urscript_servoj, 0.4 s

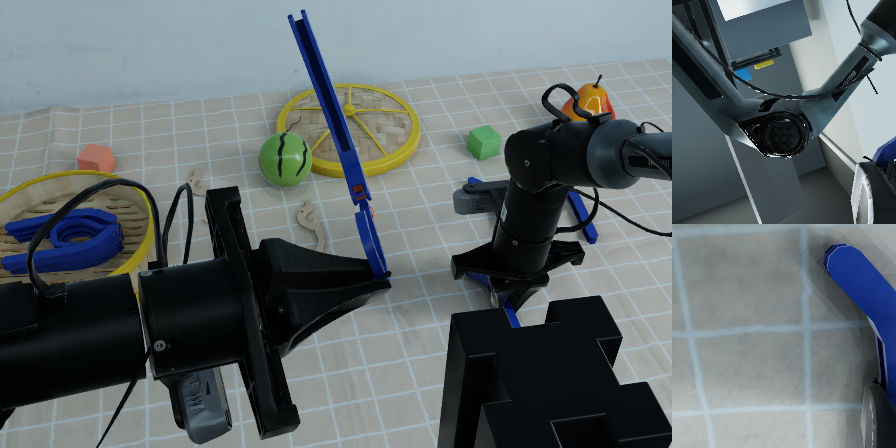R joints 17 113 -73 0 53 17, 354 -198 18, 0 0 -100, 0 -100 0, 11. L joints -32 54 -42 -88 46 -66, 148 19 331, 19 -97 -13, 94 14 32, 6. Camera -111 76 647, 70 -11 -71, -16 -99 0
servoj([0.2939, 1.9766, -1.2820, 0.0034, 0.9316, 0.3039]) # right
rq_move(226) # right
servoj([-0.5616, 0.9481, -0.7264, -1.5420, 0.8097, -1.1570]) # left
rq_move(240) # left

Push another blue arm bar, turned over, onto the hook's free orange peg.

servoj([0.2532, 1.8352, -1.3105, 0.1830, 1.0555, 0.0070]) # right
rq_move(255) # right
servoj([-0.3891, 1.1160, -0.8224, -1.5237, 1.1879, -1.0471]) # left
rq_move(255) # left
